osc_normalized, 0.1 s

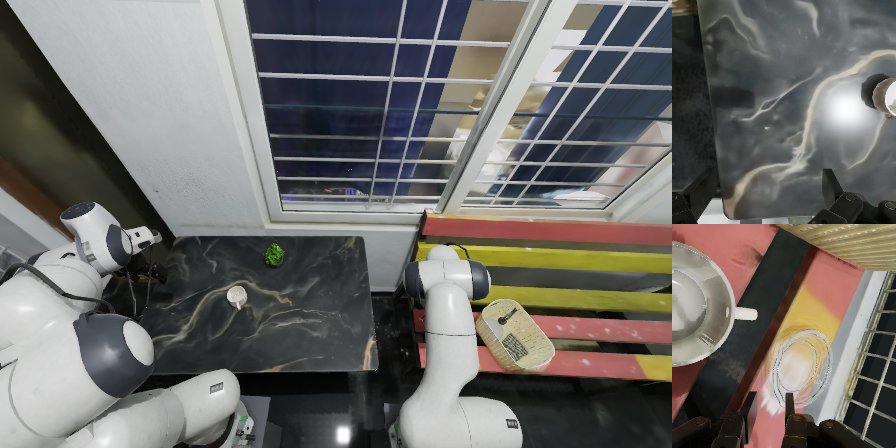R 372 -561 -191, -53 -29 -79, -68 -42 61, 27. L 357 588 246, 0 -1 -100, 1 -100 1, 87. Camera -47 -20 1081, 64 0 -77, 4 -100 3

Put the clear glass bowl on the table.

[0.000, -0.003, 0.000, 0.000, 0.000, 0.000, 0.40, 0.000, 0.000, 0.000, 0.000, 0.000, 0.000, -1.00]
